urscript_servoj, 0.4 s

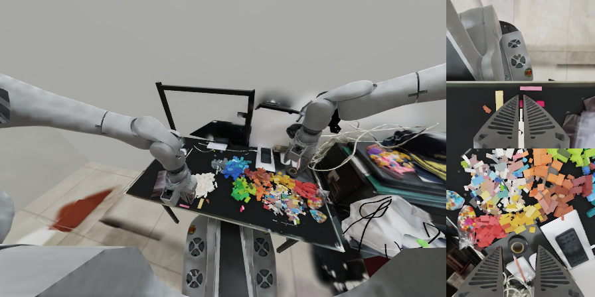R joints 61 -62 -154 -122 -5 -11 60, 311 -326 109, 15 -15 -98, 72 69 0, 70. L joints -39 58 139 -131 32 -26 -55, 167 189 24, -1 -1 -100, 23 97 -1, 6. Base. Camera -107 25 597, 75 1 -67, 0 -100 -1
servoj([1.0721, -1.0753, -2.6853, -2.1379, -0.0808, -0.1911, 1.0435]) # right
rq_move(107) # right
servoj([-0.6734, 1.0169, 2.4303, -2.2837, 0.5618, -0.4511, -0.9524]) # left
rq_move(243) # left
set_base([0.000, 0.000, 0.0000])

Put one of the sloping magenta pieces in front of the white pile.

rq_move(103) # right
servoj([-0.6695, 1.0157, 2.4322, -2.2815, 0.5717, -0.4474, -0.9503]) # left
rq_move(211) # left
set_base([0.000, 0.000, -0.0001])
